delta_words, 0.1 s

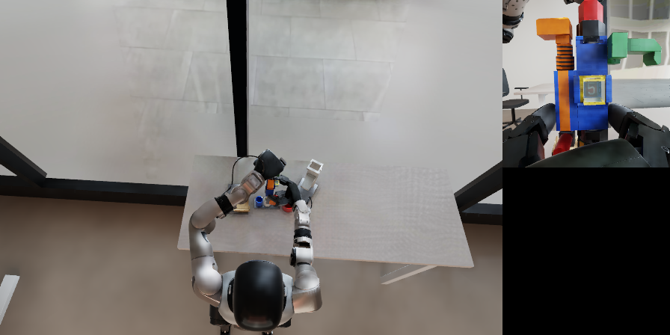R 83 1067 496, -96 -25 11, 10 3 99, 52, tips -14 48 130, -15 109 127, -47 42 59. L 77 943 519, 5 87 48, 85 -29 44, 0, tips 3 81 120, 4 86 125, 45 42 56. Camera 1254, 1 88 48, 100 -1 0

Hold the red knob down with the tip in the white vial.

R left 1 up 2 tipaway 1 close 16t500500500i500500500 L left 1 up 6 away 1 tipright 1t500500500i500500500m500500500
